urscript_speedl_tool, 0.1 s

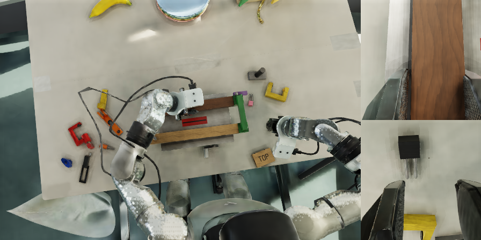R 299 769 106, -4 98 17, -99 -6 15, 32. L 47 755 163, 64 76 9, 14 0 -99, 30. Camera 833, 0 99 16, 100 0 0

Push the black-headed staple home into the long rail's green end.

speedl(in_tool([0.019, -0.022, 0.005, 0.10, -0.02, -0.05]), a=5) # right
rq_move(149) # right
speedl(in_tool([0.000, 0.000, 0.000, 0.00, 0.00, 0.00]), a=5) # left
rq_move(254) # left
